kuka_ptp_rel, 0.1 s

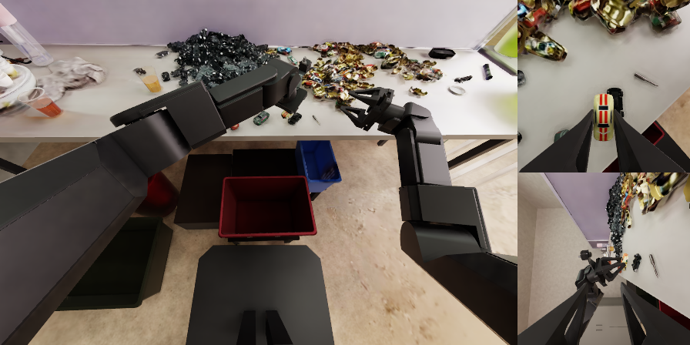R joints -24 25 -2 -77 -112 -13 69, 635 -246 109, 49 87 0, 0 0 -100, 48. L joints 60 -3 -69 67 54 17 -64, 677 -89 47, 39 -32 -86, -64 -76 0, 28. Torso joints 124. Base. Camera 217 27 424, 49 -2 -87, 0 -100 2

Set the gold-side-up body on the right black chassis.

R: GRIP(49.6)
L: PTP_REL {A1 -0.13, A2 0.42, A3 -0.13, A4 -0.48, A5 -0.11, A6 0.00, A7 0.23}
L: GRIP(24.6)
